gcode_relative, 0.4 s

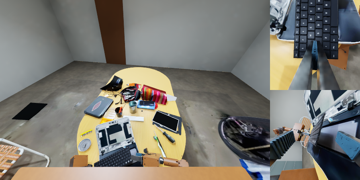R 256 -13 95, 22 94 -28, 40 -34 -85, 86. L 198 248 31, 22 -61 -76, -94 -34 0, 0. Base. Camera 55 -1 820, 78 -1 -63, 0 -100 1

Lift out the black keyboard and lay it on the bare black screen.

T1 G91 G1 X11.8 Y19.0 Z6.1 A1.9 B13.9 C-7.1 S86.4
T2 G91 G1 X-0.1 Y0.3 Z-0.1
